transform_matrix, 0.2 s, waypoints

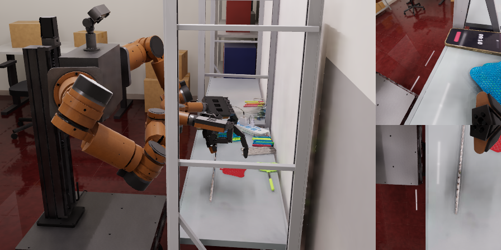R 487 -157 144, 0 0 -100, -76 65 0, 112, tips -95 -59 161, -150 -177 145, -125 -198 142, -37 -90 43, -19 -109 35. L 466 389 45, -20 29 -94, 45 88 18, 85, tips -93 65 156, -129 156 151, -103 174 151, -37 90 43, -18 109 34. Camera 508 -1777 851, -9 93 -34, 100 10 0
right matrix: -0.647 -0.762 0.000 0.487 -0.762 0.647 0.002 -0.157 -0.001 0.002 -1.000 0.144; gripper: 0.112; thumb: -0.095 -0.059 0.161; index: -0.150 -0.177 0.145; middle: -0.125 -0.198 0.142; ring: -0.037 -0.090 0.043; little: -0.019 -0.109 0.035
left matrix: -0.872 0.448 -0.197 0.466 0.383 0.876 0.294 0.389 0.304 0.181 -0.935 0.045; gripper: 0.085; thumb: -0.093 0.065 0.156; index: -0.129 0.156 0.151; middle: -0.103 0.174 0.151; ring: -0.037 0.090 0.043; little: -0.018 0.109 0.034

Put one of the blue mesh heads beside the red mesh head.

right matrix: -0.648 -0.762 0.000 0.487 -0.762 0.648 0.003 -0.157 -0.002 0.002 -1.000 0.144; gripper: 0.111; index: -0.151 -0.178 0.144; middle: -0.126 -0.199 0.142
left matrix: -0.874 0.446 -0.195 0.467 0.383 0.877 0.291 0.389 0.301 0.180 -0.937 0.059; gripper: 0.083; little: -0.018 0.109 0.035
